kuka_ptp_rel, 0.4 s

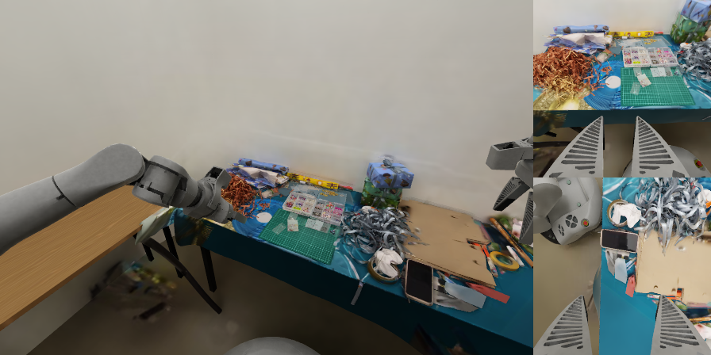R joints 81 -66 -167 -78 23 -17 78, 297 -595 302, -4 -8 -100, 92 -39 0, 119. L joints 32 62 40 -125 -105 57 42, 421 124 207, 57 -30 -77, -47 -88 0, 50. Base. Camera -118 25 675, 86 0 -51, 0 -100 0

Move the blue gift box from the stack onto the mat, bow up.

R: GRIP(118.9)
L: GRIP(50.2)
SET_base({forward 18.8, left -6.4, turn_left 1.57})
